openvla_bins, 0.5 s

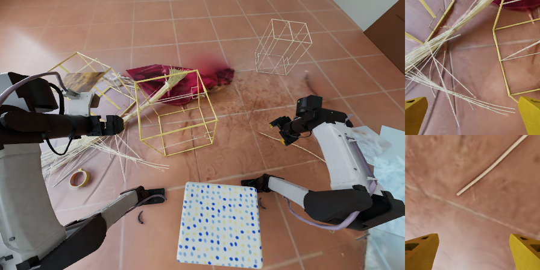R 386 -11 591, 5 17 98, 49 85 -17, 73. L -354 -38 417, -7 -12 99, 100 -4 7, 94. Camera 690, 3 -36 -93

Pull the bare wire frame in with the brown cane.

137 127 163 114 138 195 184 128 128 128 128 128 128 255
